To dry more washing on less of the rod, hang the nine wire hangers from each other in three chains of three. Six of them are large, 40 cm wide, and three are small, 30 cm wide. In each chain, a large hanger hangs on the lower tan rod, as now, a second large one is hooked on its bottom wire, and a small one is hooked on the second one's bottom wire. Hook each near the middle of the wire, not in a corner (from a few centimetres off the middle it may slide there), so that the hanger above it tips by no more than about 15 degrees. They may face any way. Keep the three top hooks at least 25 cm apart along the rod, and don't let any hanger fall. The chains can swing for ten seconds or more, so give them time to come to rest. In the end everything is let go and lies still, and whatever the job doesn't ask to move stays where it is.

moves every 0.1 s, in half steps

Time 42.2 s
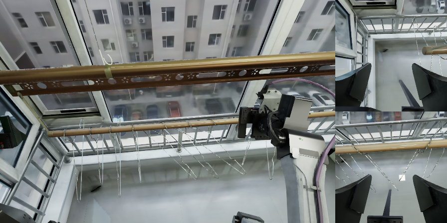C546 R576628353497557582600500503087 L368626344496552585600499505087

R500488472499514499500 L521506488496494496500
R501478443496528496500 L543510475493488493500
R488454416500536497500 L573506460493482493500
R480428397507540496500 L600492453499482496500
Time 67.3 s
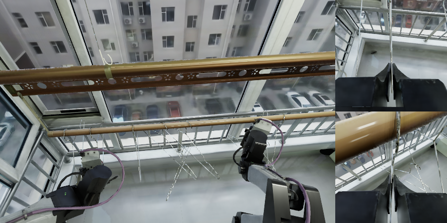C546 R600669374547522585588498452003 L434674338479538590598502522003

R499504499
R499504499
R497504500
R497504500
R497484491496500501499 L492476494500496500498
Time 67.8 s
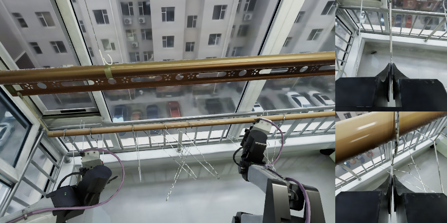C546 R600668374547523585588498452002 L434674338479538590598502522002

R499464484493500501499 L485450487500492500498
R496456473491502503499 L485438479501490501498
R493458470493502501499 L488430473504488499498
R488482459491502503499 L492450460504490499498
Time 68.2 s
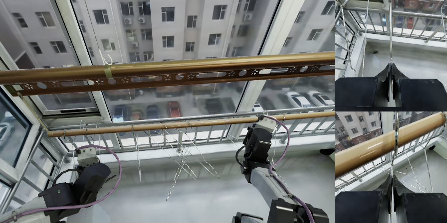C546 R599660371547521586588498452002 L433667336477538590597502524002

R486502449489502503499 L492466452504488499498
R484506446494502503499 L494488445504490499498
R479514445499502501499 L495500443507490499498
R482550450496504504499 L509524452506494494498
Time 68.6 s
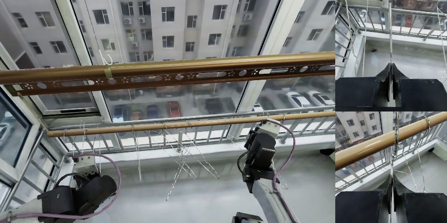C546 R597656363547517587588499452002 L436667327479539590597501522002

R486576457494506506499 L522538462504498490498
R489598469487510510499 L526548486502502490498
R489596480490514513499 L524560502499508496498
R486588491494516517499 L525564514496510496498
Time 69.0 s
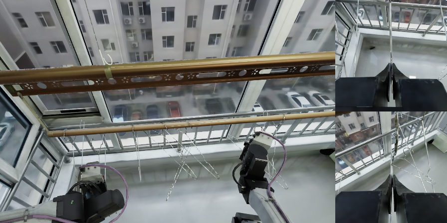C546 R594671358548526584587497450002 L439676324482541590598501519002

R484596496496518518499 L537560523494516491498
R483612494493518521499 L548558529494522489498
R483618494491518523499 L560558533496530487498
R491604506496516521499 L570560540497538486498
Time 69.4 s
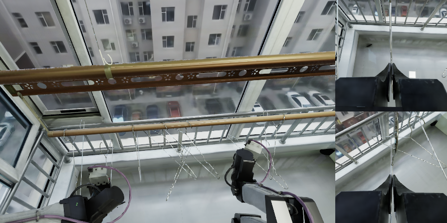C546 R591693356550542576584498446002 L441688328489546588599501512002

R496588518501516518499 L577560548499544484498
R511580523507520516499 L577556553500548483498
R522576526510524513499 L581548558503552483498
R535578530513532507499 L591532568509554480498
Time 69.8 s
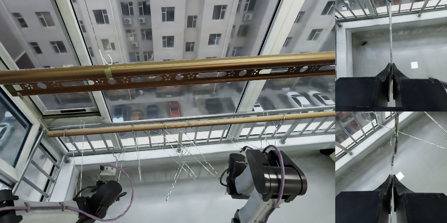C546 R591712355551553568581498441002 L444705333501554584600504496002

R545578540516538502499 L600524573514556480498
R553578543517544497499 L595524572516556482498
R558578539516548496499 L590526569516556485498
R565574535516552493499 L587524569517554483498
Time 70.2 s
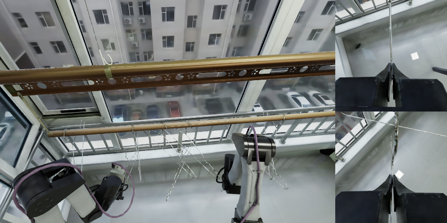C546 R596728361561552559570498429002 L449719338517560578597504476002

R569574531513552490499 L590522569517554483498
R569574525514552483499 L588524565517554483498
R568574518514552478499 L583528559516554485498
R561570511513548473499 L580530553514554486498
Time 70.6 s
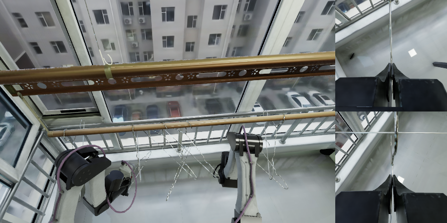C546 R605740370576543548554499416002 L456729346533560573590503457002

R555564505510546470499 L577532548513554487498
R547554499509542469499 L576536540511556489498
R544550493507538470499 L575542533509558489498
R533550485503530477499 L576548529506560489498
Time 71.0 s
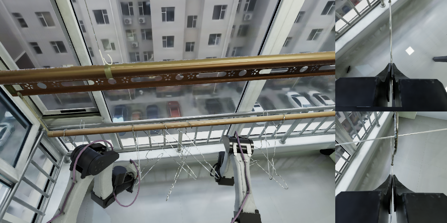C546 R612749375588529538539501408002 L463738352549558565579501439002

R523552480499522482499 L579550529506564486498
R512538475494516489499 L580552528504566487498
R507528470493512493499 L576558518500568489498
R503518469493510496499 L571560506497568489498
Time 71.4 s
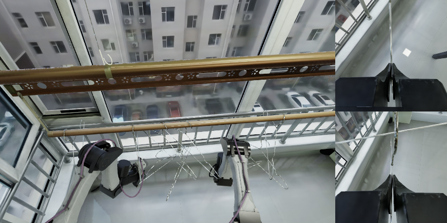C546 R614752376591524533534501406002 L472745361567552552561501420002

R503518472493508496499 L565562498494568489498
R502518473493506496499 L561560491492568489498
R502520473493506496499 L557558487492568489498
R500518475493506499499 L555554485490568487498
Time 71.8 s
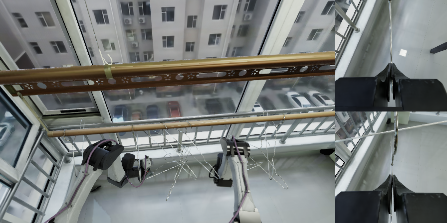C546 R615753374592524531532499405002 L480753368581548533537501407002

R500512483494504500499 L551552481489566486498
R499506493 L547550479486562486498
R496506496 L544548476486556486498
R497506497 L537540481489546486498
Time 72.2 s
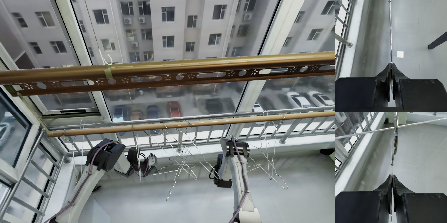C546 R615754372593523530531498405002 L487759373589544513513503401002

R497506497 L530534485492536489498
R497506497 L519526476490524490498
R497504497 L510518470489518491498
L505514465487514493498
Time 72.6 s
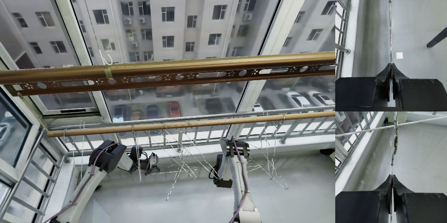C546 R615754372593524529531498405002 L489761375590543506505503400002

L505512468487512493498
L506510472487512493498
L507508473489510491498
L506508475490510493498
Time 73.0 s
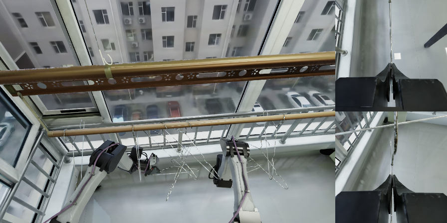C546 R615754372593524529531497405002 L489762373591541503503501400002

L503504480493506496498
L503500489496504496498
L503496497
L501496501
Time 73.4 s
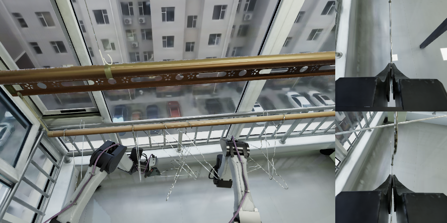C546 R615754372593524529531497405002 L490762371592539499500498400002

hold
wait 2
R500498503
R515498521497496500499 L521496496501494501498
R531500540493492501499 L543494489500490503498
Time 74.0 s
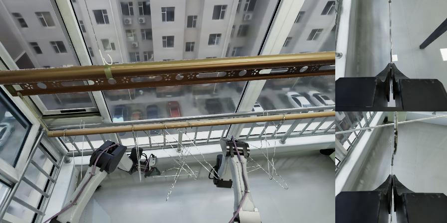C546 R615755372592524530532496405002 L490762371592539500501497400002

R552502553493492501499 L564494482501490501498
R569502556496494501499 L580496470503494503498
R562510540500498500499 L567508471504498501498
R545520526503500500499 L543524478504498501498
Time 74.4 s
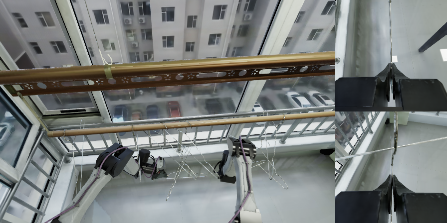C546 R624753380592524530531499405002 L501762366592539498499498400002

R514540509501500499499 L507546493501498501498
R496560493500500500499 L490554507
R492562486496500499499 L489546514504496501498
R490554490496498499499 L490536515504496501498
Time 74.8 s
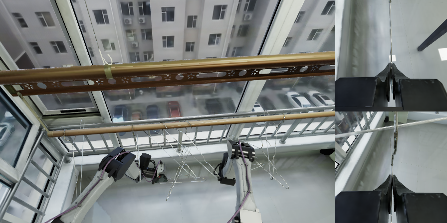C546 R624762379592525529531497405002 L500770364592540498499496400002

R496528499 L494518514504496501498
R500512503 L500508511
R503504503 L500502506
R503502503 L500502506
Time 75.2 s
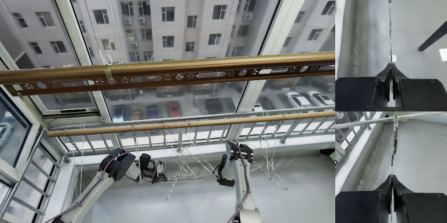C546 R623764378592525530532496405002 L500772365592539498500496400002

R503502503 L499504504
R503502503 L499504504
R503502503 L500502506
L499504504
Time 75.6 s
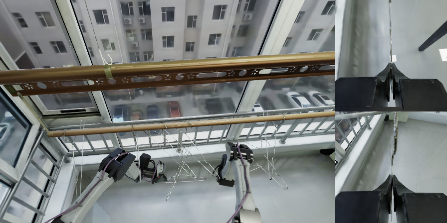C546 R623765379592525530532496405002 L500772365592539498500496400002

L499502504
R501496501 L499502504
R501496501 L500504503
hold
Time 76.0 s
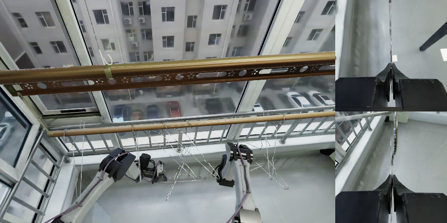C546 R624764379592524530532497405002 L500772366592539499500498400002

hold
hold
hold
hold
hold
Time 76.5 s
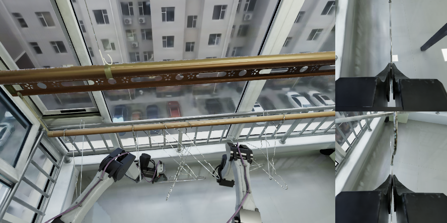C546 R624764379592524530531497405002 L500772366592540500501498400002

R500500500500500500540 L497502497499500501540
R500500500500500500540 L499502499499500501540
R500500500500500500540 L499502496499502499540
R500502500500500500514 L500500494499502499513
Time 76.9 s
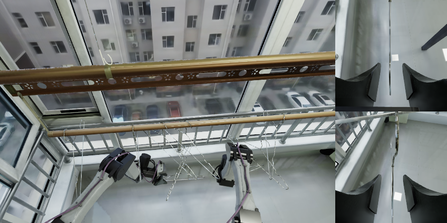C546 R624764379593524530531497405049 L500772367591540501502499400050

R500502500500500500508 L500500494499502499507
L501498496
L501498496
L501498496
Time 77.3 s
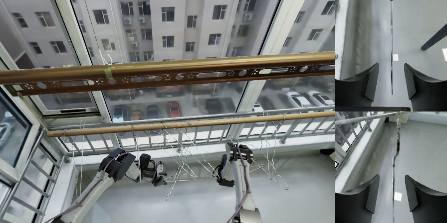C546 R624764379593523530531497405053 L499772367591541501502499400053

R482486487499502501500 L483478494501504499500
R463470477500506503500 L465458495503506497500
R439456478500496506500 L446440505506496500500
R429436499504488510500 L446410542511486500500
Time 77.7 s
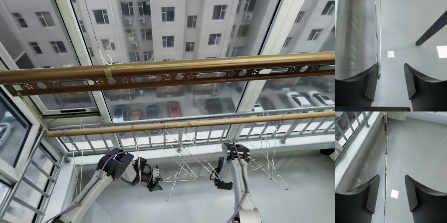C546 R617763373592526530533493406053 L491774359590544499502492400053

R435414516504476516500 L446384556517470503500
R442404521503466520500 L441378554520458509500
R450406512494454525500 L439392537517452514500
R450418504487446530500 L442404532513450516500
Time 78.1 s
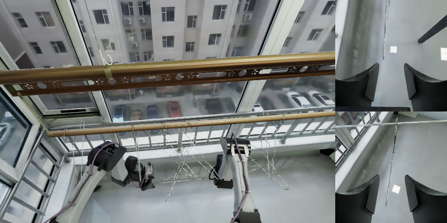C546 R608750372584535543547494412053 L480763358585552512518494402053

R452424499484444530500 L444416532510450516500
R453424498483444528500 L447420532508450514500
R456428490481444527500 L449422531508450514500
R452432480476442527500 L449424528505450514500
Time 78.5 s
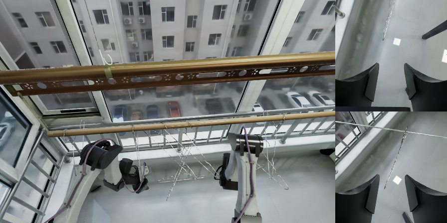C546 R603738369566547558568495427053 L471756353574562526537494407053

R445436464471442525500 L447426521504450516500
R438438451467440524500 L447430518501450516500
R429438438464438524500 L446430511498448516500
R423440424462436524500 L445432506497446517500
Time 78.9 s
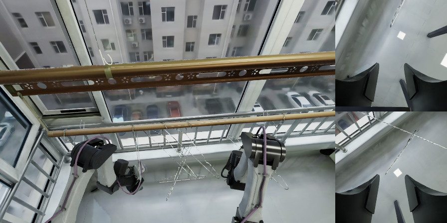C546 R596724364546558567585494447053 L463749351561570537556496417053

R415432413462434524500 L438430494493444518500
R408428403462432524500 L434430484488442520500
R405414406471432519500 L431428472484442521500
R402408406477432517500 L428428464481442521500
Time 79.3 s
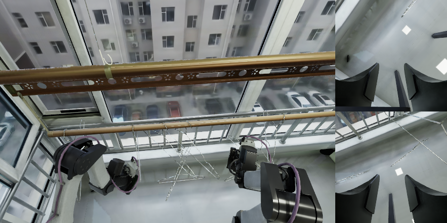C546 R587702359524560576596496473053 L454739347544578545574497433053

R398414396481434515500 L426422452479442521500
R397416394486436514500 L421418443477442522500
R398410401494440511500 L424400443480442520500
R401404410501444510500 L427386443483444517500
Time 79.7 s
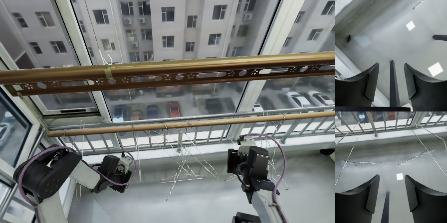C546 R575682349503556583600496499053 L446724343528583548588499452053

R398416415504444510500 L434368441490448513500
R393430420504442510500 L436362437493450510500
R392456424503444511500 L443364436499458507500
R396474428503446511500 L450366443503462506500
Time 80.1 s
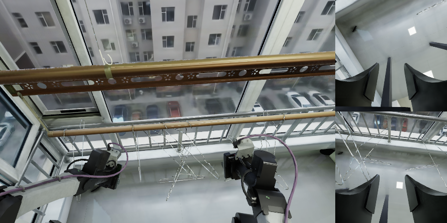C546 R562669341482549585597496523053 L440700337518582555595499469053

R402486437503450511500 L457372453510470504500
R410486445507454510500 L458380457514474503500
R410486457510456510500 L455388454514482503500
R410488465513458513500 L454392450514488503500
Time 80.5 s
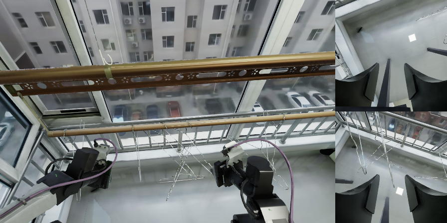C546 R548666334460544580589496546053 L436682331515577562597500476053

R411506475508462511500 L448386450514494500500
R415520488508468511500 L441382448513498499500
R431518498508476511500 L431384450510504499500
R446514508508484511500 L430390451507512499500
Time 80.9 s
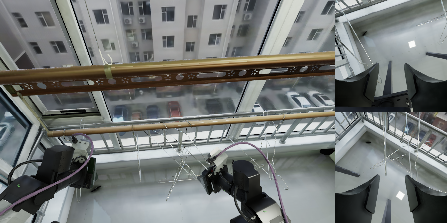C546 R535671331444544570577497564053 L427663326514571569598500480053

R463508517507492510500 L426394455506516497500
R466506517508494509500 L426390458509518494500
R470504518508496509500 L420384467517514495500
R473504518507498510500 L420382475523512495500
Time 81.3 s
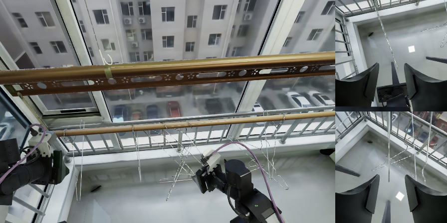C546 R530674333441544568575497566053 L407645323509567573599498489053

R477504520507500510500 L417386481528504498500
R477504520507500510500 L415388485535498499500
R477502517508500511500 L432412485531492503500
R477502517508498511500 L446432485527488505500
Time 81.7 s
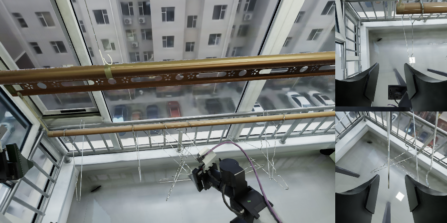C546 R528677336442544568575497566053 L387631320498558581600497504053

R477500517508498511500 L487458493518498504500
R477500517507498510500 L507470496513502504500
R477498511506498509500 L521476499508506506500
R479494510504498510500 L521478499508504506500
